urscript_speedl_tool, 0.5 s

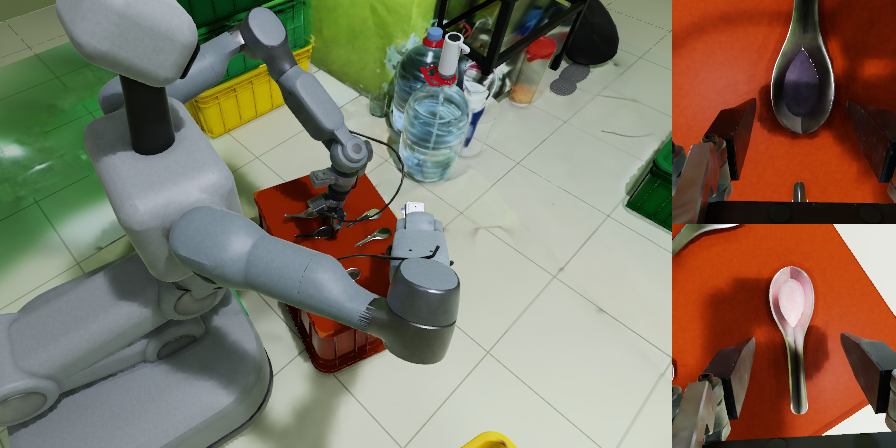R 182 1006 657, 4 93 38, 100 0 -9, 57. L -27 1057 800, -20 98 -9, -42 0 91, 57. Camera 1318, 0 79 61, 100 0 0

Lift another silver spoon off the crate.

speedl(in_tool([0.012, -0.001, 0.035, 0.00, 0.00, 0.00]), a=5) # right
rq_move(109) # right
speedl(in_tool([0.010, 0.001, -0.039, 0.01, 0.00, 0.00]), a=5) # left
rq_move(110) # left
